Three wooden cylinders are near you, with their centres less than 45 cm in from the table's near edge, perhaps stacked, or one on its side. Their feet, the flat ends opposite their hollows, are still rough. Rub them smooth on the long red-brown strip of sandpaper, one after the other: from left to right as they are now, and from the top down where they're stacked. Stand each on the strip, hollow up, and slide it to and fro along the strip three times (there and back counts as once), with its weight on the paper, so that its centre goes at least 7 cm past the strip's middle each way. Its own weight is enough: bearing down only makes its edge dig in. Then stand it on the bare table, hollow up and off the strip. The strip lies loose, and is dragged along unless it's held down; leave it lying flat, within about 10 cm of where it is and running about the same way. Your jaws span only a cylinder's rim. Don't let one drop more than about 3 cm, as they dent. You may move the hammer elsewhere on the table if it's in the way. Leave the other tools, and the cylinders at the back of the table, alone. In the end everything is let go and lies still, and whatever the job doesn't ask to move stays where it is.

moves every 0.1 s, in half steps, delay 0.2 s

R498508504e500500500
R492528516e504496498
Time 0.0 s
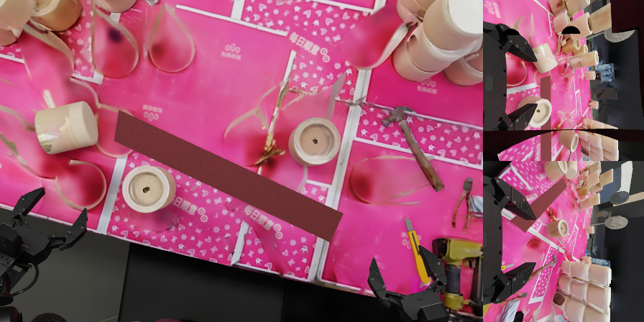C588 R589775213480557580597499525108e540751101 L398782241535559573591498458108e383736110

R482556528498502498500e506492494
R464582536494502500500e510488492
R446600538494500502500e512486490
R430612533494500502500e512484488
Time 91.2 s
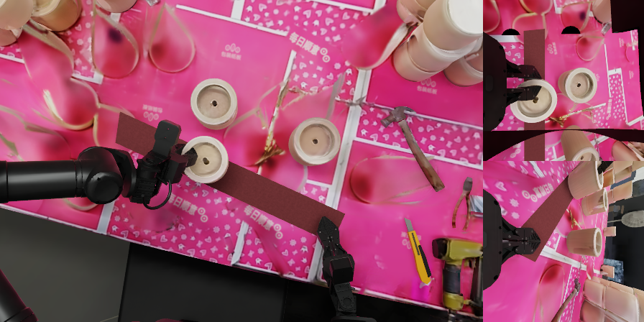C588 R559832223486562577598498520000e552745100 L467808266519594527592493461019e376706237

R500512490 L540506474
R500512490 L544508472
R498512490 L542506470
R498512490 L542508470
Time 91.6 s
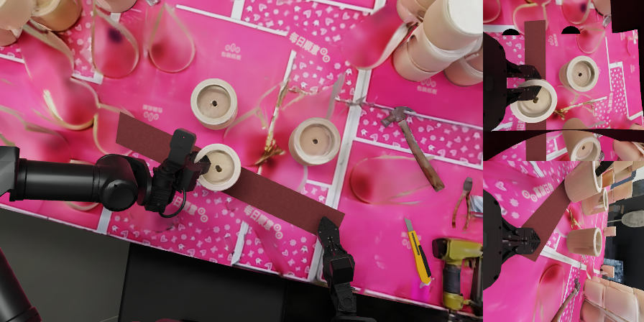C588 R559832223486562577598498520000e552745100 L475808262519594527592493460019e383707240

R498514490 L542506468
R498514488 L540502466
R498512488 L540502468
R498512490 L542504470
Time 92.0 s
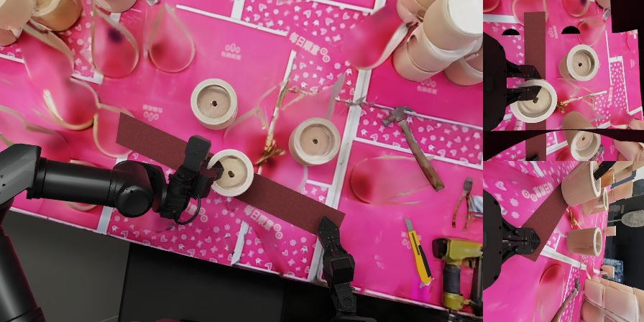C588 R559832223486562577598498520000e552745100 L482808259519594527592493461019e389709242

R498514490 L542504474
R498512490 L542506476
R498512490 L544510476
R496512490 L542512474
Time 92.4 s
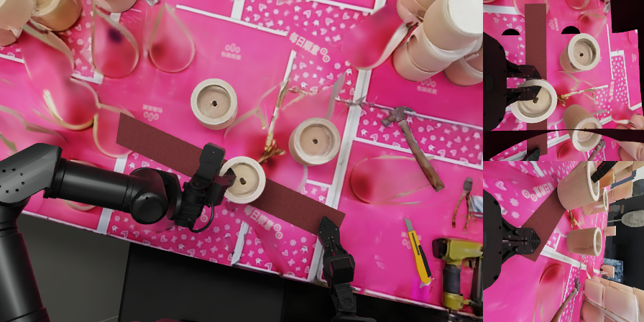C588 R559832223486562577598498520000e552745100 L490808255519594527592493460019e396711243

R496512490 L540506468
R496514490 L560512466e562520505
R496512490 L556508464
R496514488 L502510488500500508490
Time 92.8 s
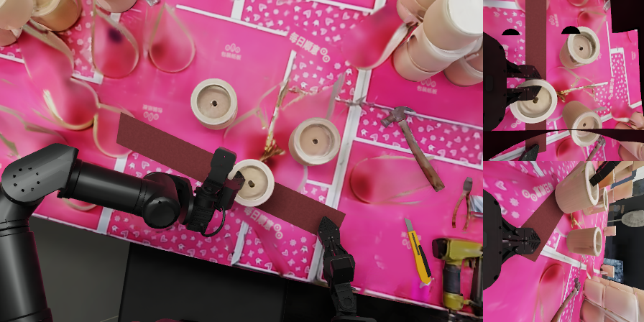C588 R559832223486562577598498520000e552745100 L497808252518594527592493461019e402713244

R496514488 L480506496502502512490
R496512490 L456504508502502514490
R496512490 L436508521504500514490
R496512490 L428512531504498510490
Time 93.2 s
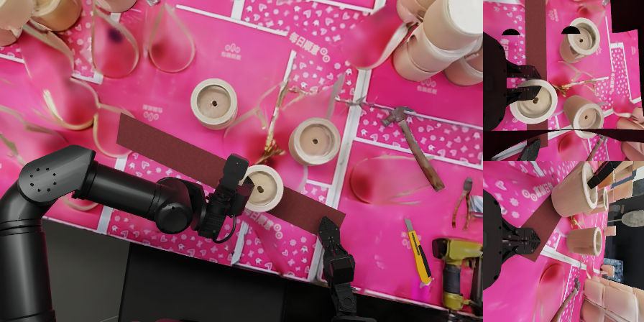C588 R559832223486562577598498520000e552745100 L499808250515595527591497459018e406713244

R496514490 L424514533502498508490
R496514490 L420514531500498506490
R498512488 L416512531500496506490
R498512488 L414510529502496508490
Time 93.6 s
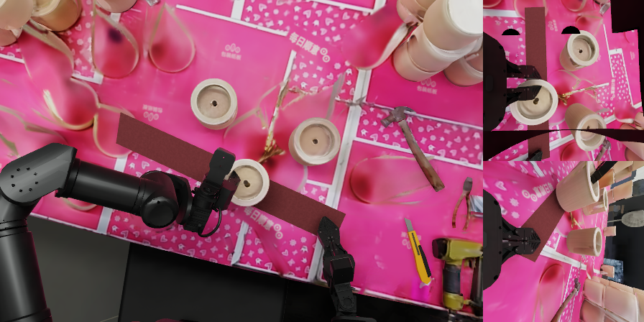C588 R559832223486562577598498520000e552745100 L490808254514595528591499458018e400710244

R498514490 L418514529502498508490
R498514490 L420512527500498506490
R500514490 L414510529500496506490
R500512490 L414510529500496508490
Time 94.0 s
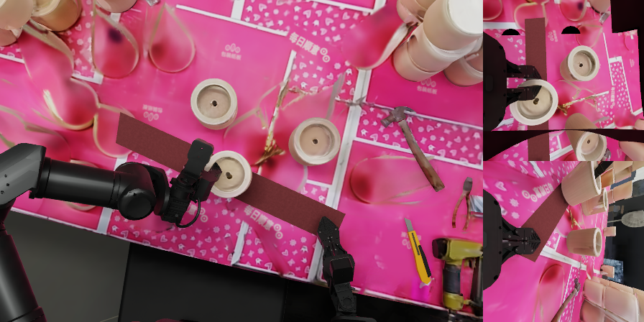C588 R559832223486562577598498520000e552745100 L478808259514595529591499458018e389707242

R500512488 L420510525500496508490
R500514488 L444510516500498506490
R500514490 L450508514
R500512490 L448510516
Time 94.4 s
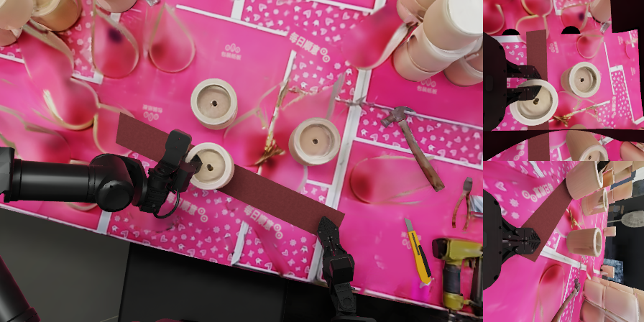C588 R559832223485562577598498520000e552745100 L466808264513595529591500459018e379704238

R500512490 L448514518500496504490
R500512490 L456512514500496506490
R500512490 L456510514500496508490
R500512490 L456510514500496506490
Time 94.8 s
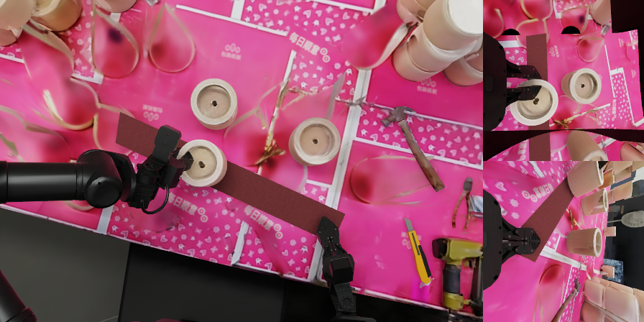C588 R559832223485562577598498520000e552745100 L461808266514595528591499458018e375703236

R500512490 L460510512500496506490
R500512490 L464510510502496506490
R500512488 L466508508502498506490
R500512490 L466508508
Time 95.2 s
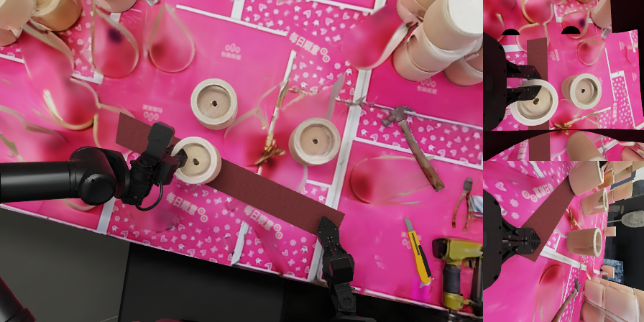C588 R559832223485562577598498520000e552745100 L457808267513595529591500458018e373702235

R500512490 L468508508
R500512490 L472508506
R500512490 L476508506
R500512490 L480508504
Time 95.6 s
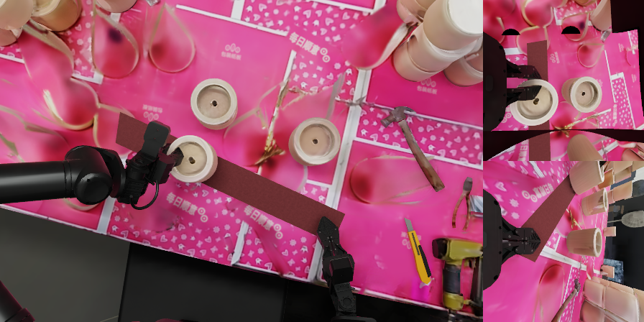C588 R559832223485562577598498520000e552745100 L454808268513595529591501458018e371702234

R500512490 L482508504
R500512490 L482510504
R500512490 L500500500500500500490
R500512490 L500500500
R500512490
R500512490
R500512490
R500512490
R500512490
R500512490
R500512490
R500512490
R500512490
R500512490
R500494490 L496480496
R502476490 L494460490
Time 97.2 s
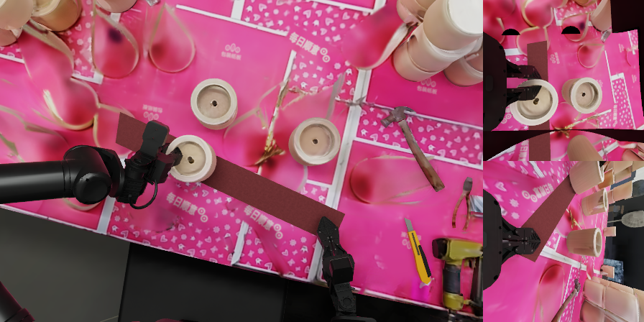C588 R559832223485562577598498520000e552745100 L454808268513595529591501458018e370702233

R504472498498500500540 L498464484500504498490
R504476508500500500540 L506474478500508496490
R502480510502500500540 L504482476500508496490
R504480508502500500522 L502484476500508496490
